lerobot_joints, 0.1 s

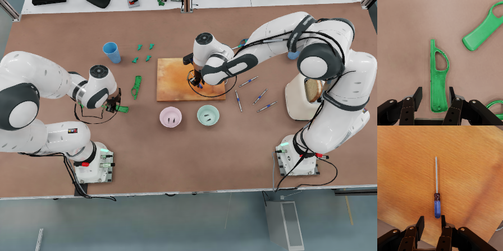R joints 31 29 21 -114 -14 141 32, 375 -51 66, 0 0 -100, 49 -87 0, 34. L joints 6 -11 -36 -174 7 163 -108, 267 418 47, 4 15 -99, 96 -29 -1, 51. Camera -230 25 1098, 33 0 -94, -4 -100 -1
{"right_j1.pos": 31.1, "right_j2.pos": 29.0, "right_j3.pos": 20.9, "right_j4.pos": -114.3, "right_j5.pos": -14.3, "right_j6.pos": 140.7, "right_j7.pos": 32.1, "right_grip.pos": 38, "left_j1.pos": 5.6, "left_j2.pos": -10.7, "left_j3.pos": -35.8, "left_j4.pos": -174.1, "left_j5.pos": 6.9, "left_j6.pos": 162.8, "left_j7.pos": -108.3, "left_grip.pos": 57}

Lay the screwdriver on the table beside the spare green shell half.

{"right_j1.pos": 31.2, "right_j2.pos": 30.4, "right_j3.pos": 20.5, "right_j4.pos": -113.6, "right_j5.pos": -14.8, "right_j6.pos": 141.3, "right_j7.pos": 32.1, "right_grip.pos": 38, "left_j1.pos": 8.4, "left_j2.pos": -9.3, "left_j3.pos": -36.9, "left_j4.pos": -173.9, "left_j5.pos": 10.5, "left_j6.pos": 163.9, "left_j7.pos": -110.3, "left_grip.pos": 58}
